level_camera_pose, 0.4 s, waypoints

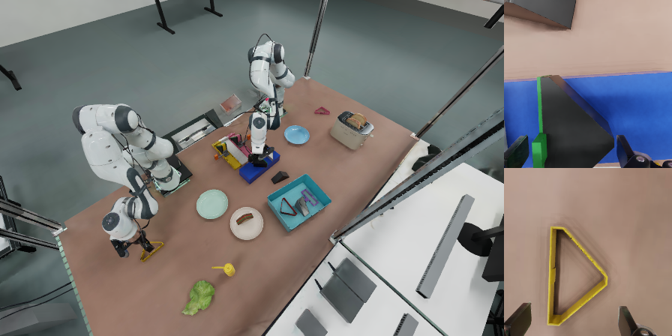R -562 1131 259, 1 100 0, -73 0 68, 84. L 41 1101 794, 1 100 1, -76 1 -65, 84. Camera 1204, 0 83 55, 100 0 0
R359783315501600500427500568084 L510775449501600501424501435084

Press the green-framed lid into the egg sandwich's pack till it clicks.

R359783315500600500427500569084 L511777447501600500424501434084
